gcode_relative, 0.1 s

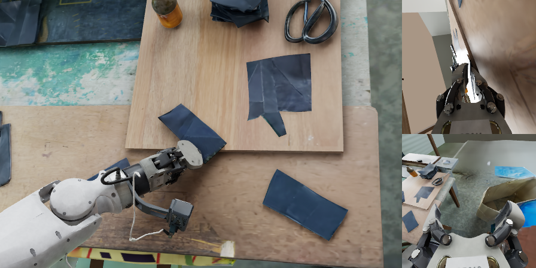R 453 -354 283, 93 23 -28, 24 -97 -1, 126. L 449 241 27, 52 -76 -39, -22 32 -92, 4. Camera 165 5 885, 34 24 -91, 8 -97 -23

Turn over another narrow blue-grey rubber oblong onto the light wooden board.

T2 G91 G1 X-0.7 Y-0.2 Z2.4 A-1.0 B-0.7 C-0.1 S0.0
